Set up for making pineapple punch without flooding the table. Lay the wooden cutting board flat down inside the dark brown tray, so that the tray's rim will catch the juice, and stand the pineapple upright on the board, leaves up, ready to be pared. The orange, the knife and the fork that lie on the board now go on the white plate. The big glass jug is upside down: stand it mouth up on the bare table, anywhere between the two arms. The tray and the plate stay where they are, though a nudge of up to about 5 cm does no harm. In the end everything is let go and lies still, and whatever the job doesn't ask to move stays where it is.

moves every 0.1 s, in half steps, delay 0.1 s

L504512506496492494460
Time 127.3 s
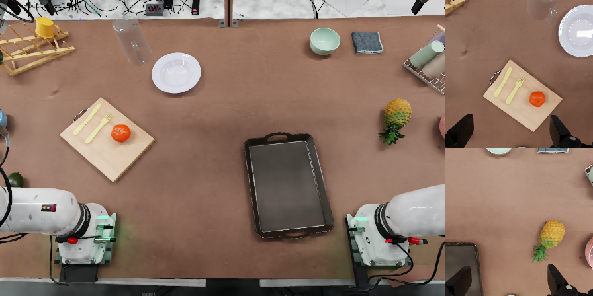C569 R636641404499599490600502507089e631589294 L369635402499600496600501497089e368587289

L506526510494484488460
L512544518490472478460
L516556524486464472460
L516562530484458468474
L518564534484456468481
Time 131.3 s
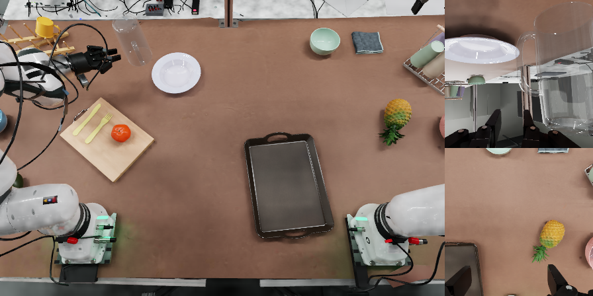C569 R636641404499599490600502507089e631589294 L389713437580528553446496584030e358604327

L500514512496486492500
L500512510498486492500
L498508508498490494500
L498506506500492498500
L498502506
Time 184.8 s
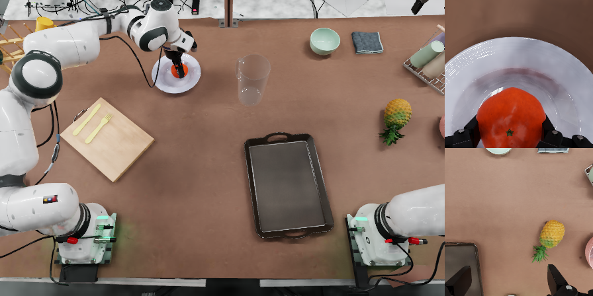C569 R636641404499599490600502507089e631589294 L444752442501600499538499407069e369648356

L498498498500498502517
hold
hold
hold
hold
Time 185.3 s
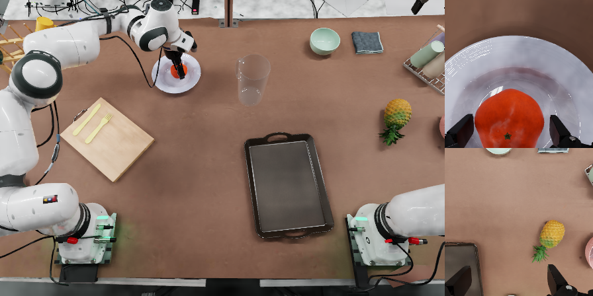C569 R636641404499599490600502507089e631589294 L444752442500600499538499408089e369648356

hold
hold
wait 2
L498470498
L498438498
L492402492
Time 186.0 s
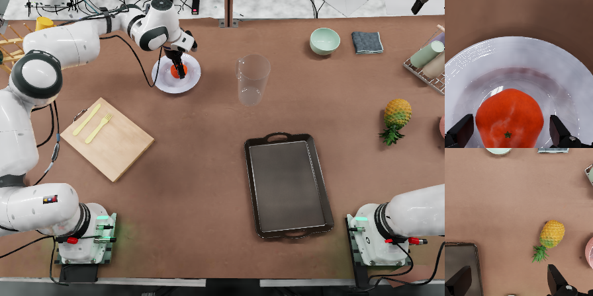C569 R636641404499599490600502507089e631589294 L444750442500600500539500408089e369646355

L488376484
L466394460498494496460
L446424438496488496460
L429456420494484494460
L423482411492482494473
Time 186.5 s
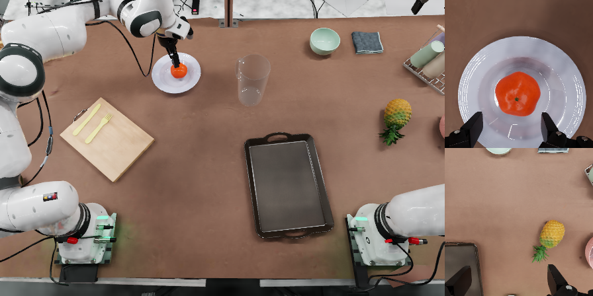C569 R636641404499599490600502507089e631589294 L439732441497600502542503409064e365635351

L427496408494482492489e422418445
L431502410496482490500e430420440
L449500424498486492500
L449496426498486494500
L449492426500484494500
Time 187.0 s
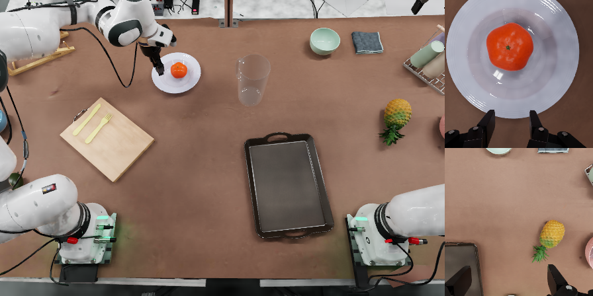C569 R636641404499599490600502507089e631589294 L424732429497600500551501414045e352624344

L445490422500482492500
L456488434500484492500
L450488434500484492500
L448488432500484492500
L446488428502482492500
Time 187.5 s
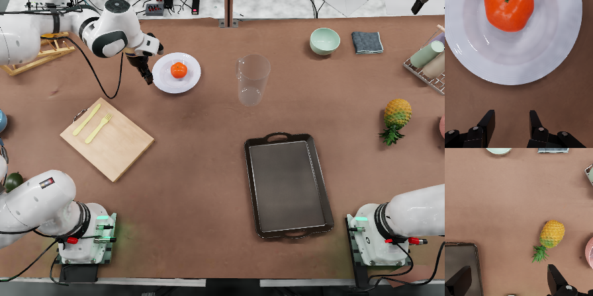C569 R636641404499599490600502507089e631589294 L413732418497600499559501419045e345615335

L456488440502484492500
L454488438502484492500
L452486436502482494500
L448486432502482494500e503436416
L458484444504484494500
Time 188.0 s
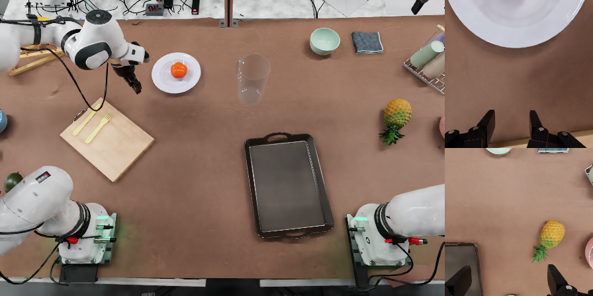C569 R636641404499599490600502507089e631589294 L402733407498600498567500425045e340608325

L452486446504484496500
L448484444504484496500
L442486440504482496500
L454486452506486496500
L450490452506486496500
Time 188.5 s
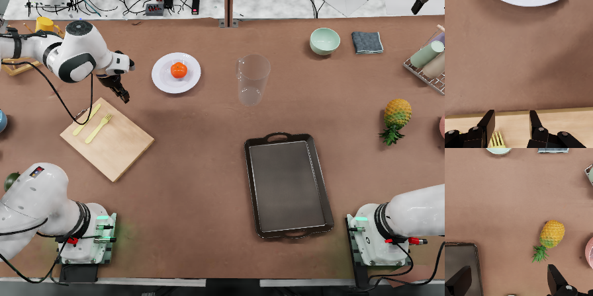C569 R636641404499599490600502507089e631589294 L390733395499600497574499433045e338601313

L450492450506486496500
L446492446506484496500
L456494460506488496500
L452498460506488496500
L452502460506488496500
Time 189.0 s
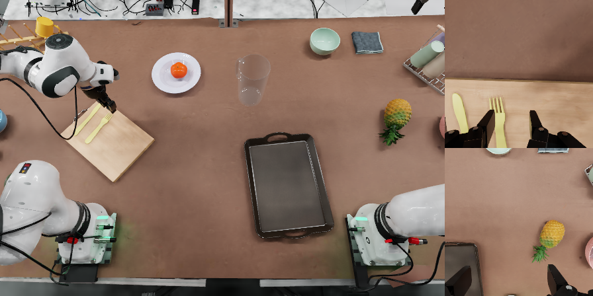C569 R636641404499599490600502507089e631589294 L378733384498600497580499440045e337596301

L448502458506488496500
L458500470508490496500
L456510472510494496500
L458516476510496496500
L460518478510498496500
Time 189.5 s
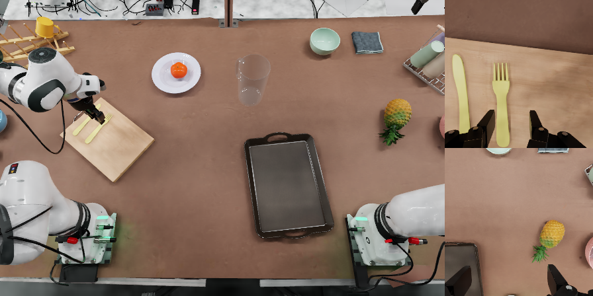C569 R636641404499599490600502507089e631589294 L367736373499600495585499447045e336594291

L470512488510500496500
L478510498512502496500
L484508504512502496500
L486508508512504496500
L486508510510504496500
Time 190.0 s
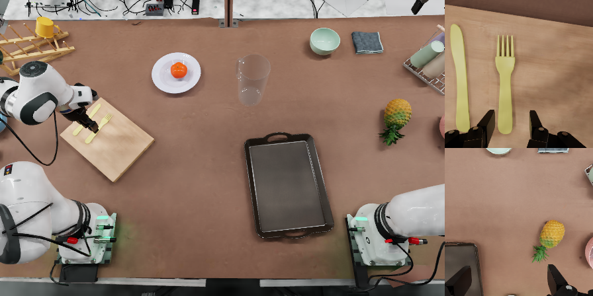C569 R636641404499599490600502507089e631589294 L361740365499600495586498449045e334594287

L486506514510504498500
L488502518510504498500
L488502520510506498500
L488502520510506498500
L488504518512506498500
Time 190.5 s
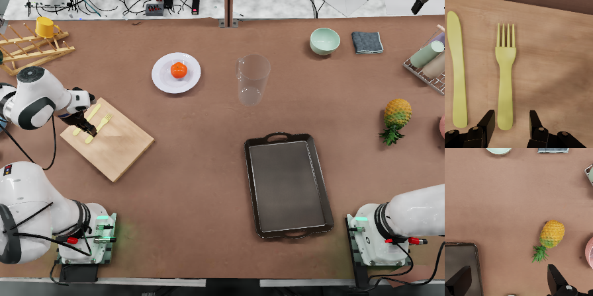C569 R636641404499599490600502507089e631589294 L359743363500600495586497450045e334594287

L490502520512506498500
L494498522510506498500
L494496524510506500500
L496494526510504500500
L498492528510504500500e506498502
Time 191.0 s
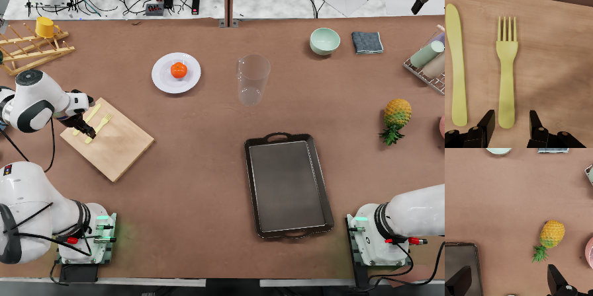C569 R636641404499599490600502507089e631589294 L357744362500600495586497450045e334594287

L498492528510504498500e506498502
L500492528510504498500
L498494524508504498500
L496496516506504500500
L496496510
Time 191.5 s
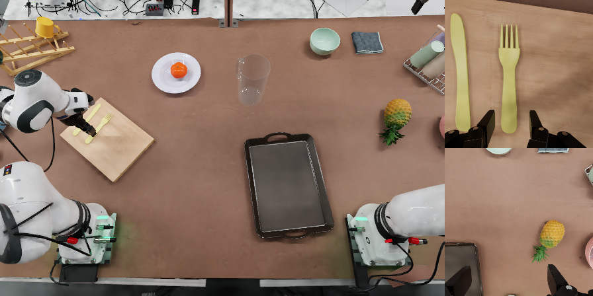C569 R636641404499599490600502507089e631589294 L358744364501600498586498448045e334594287

L496498506
L498498504
L498498502
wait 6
L502504500
L502510502
L502514502
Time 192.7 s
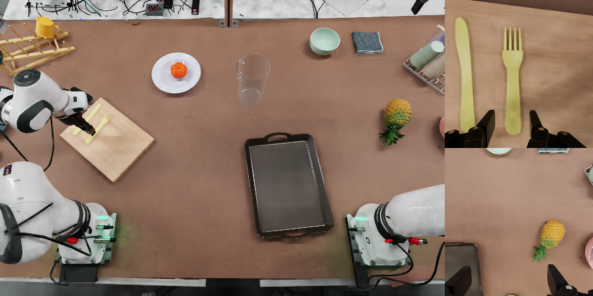C569 R636641404499599490600502507089e631589294 L357743365500600500585499447045e335593288

L502518502
L502522502
L500518504
L500520504
L500520504
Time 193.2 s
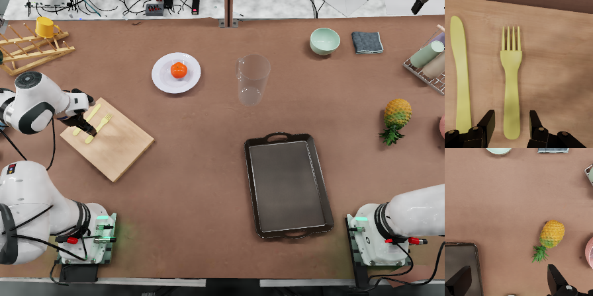C569 R636641404499599490600502507089e631589294 L357746365501600500585499447045e335594290

L500518502
L500520500
L502522500
L502520498
L504518498e492510520
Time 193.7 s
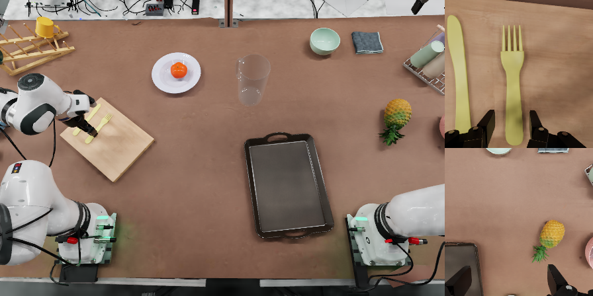C569 R636641404499599490600502507089e631589294 L357749366501600500584499446045e335595294

L506516498e490510518
L506518498500494500500
L510520496498494500500
L514518496498494498500
L516516496498494498500
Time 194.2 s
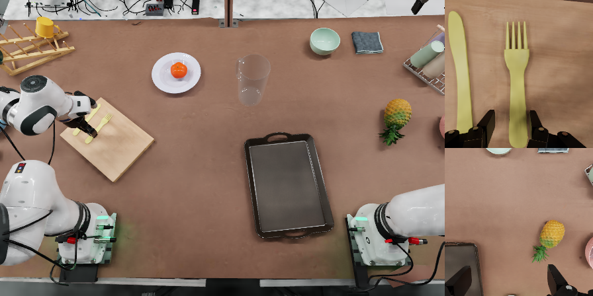C569 R636641404499599490600502507089e631589294 L355751366499600500584501446045e335595296

L516516496498496496500
L516516494498496496500
L516518494498496496500
L516518494498494494500
L518520494498494494500
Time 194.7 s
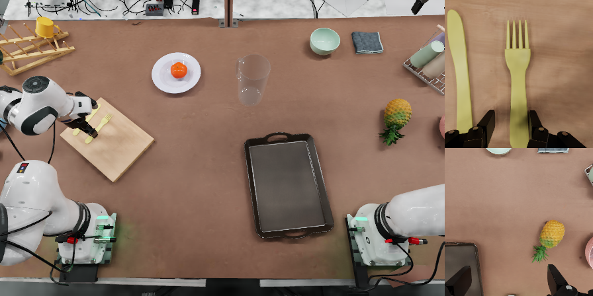C569 R636641404499599490600502507089e631589294 L355752366498600501584502446045e335596298

L520520494498494494500
L522522494498496494500
L524522494496496494500e462524514
L524522494496496492500e460524514
L524524494496494492500
